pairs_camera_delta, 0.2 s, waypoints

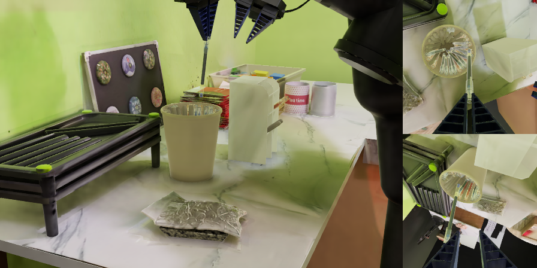R 88 -210 1064, -44 88 -18, 90 42 -12, 27. L 8 -197 980, 5 85 52, 60 -44 67, 8. Camera 383, 1 -96 -28

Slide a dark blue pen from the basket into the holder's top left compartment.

R: position x=-28 y=-11 z=-20 rotation rx=+1.0 ry=+3.3 rz=-3.1 grip=+1 | L: position x=+17 y=-8 z=+22 rotation rx=+6.6 ry=-0.3 rz=-0.8 grip=-8
